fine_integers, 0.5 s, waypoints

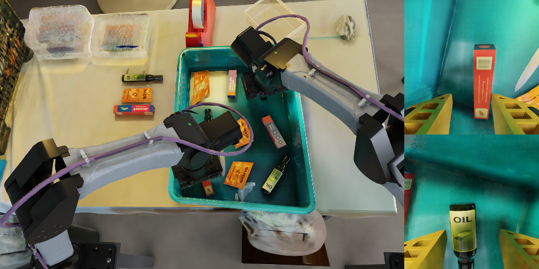R 439 -45 16, 31 4 -95, 25 -97 4, 51. L 194 110 38, -4 4 -100, 35 -93 -6, 38. Camera -1 0 846, 34 12 -93, 4 -99 -12
43867,-4488,1646,-30741,-4020,-5027,5145,19383,11022,3847,-30401,-5552,495,3803

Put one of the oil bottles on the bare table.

44231,-3446,1696,-30043,-4372,-5569,5028,20057,10171,1897,-30822,-5628,87,3796
